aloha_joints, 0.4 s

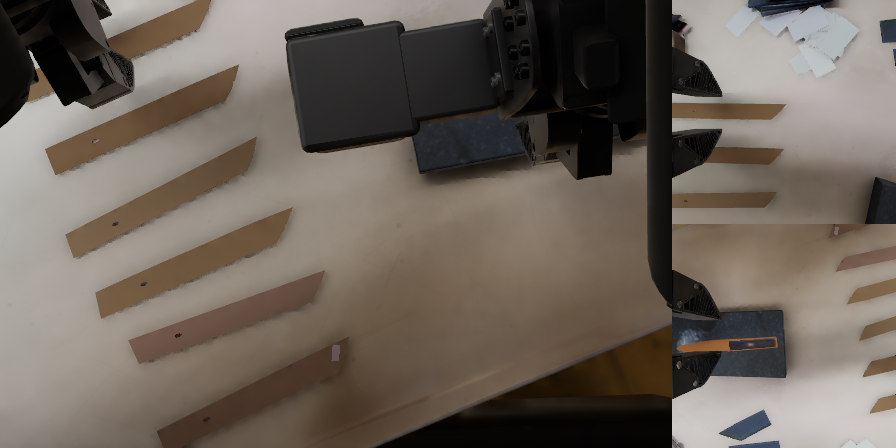R joints -86 -27 103 -111 -44 70 30, 393 -45 83, 3 6 -100, 99 13 3, 30. L joints -72 40 -91 -101 39 78 -29, 428 204 40, 0 0 -100, -93 -38 0, 32. Camera 302 21 708, 3 7 -100, -1 -100 -7
[-1.263, 0.702, -1.580, -1.758, 0.689, 1.365, -0.514, 0.29, -1.501, -0.472, 1.799, -1.932, -0.769, 1.218, 0.523, 0.28]

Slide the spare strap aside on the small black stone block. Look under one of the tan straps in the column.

[-1.269, 0.701, -1.585, -1.757, 0.698, 1.364, -0.511, 0.28, -1.563, -0.389, 1.922, -1.847, -0.731, 1.132, 0.610, 0.27]
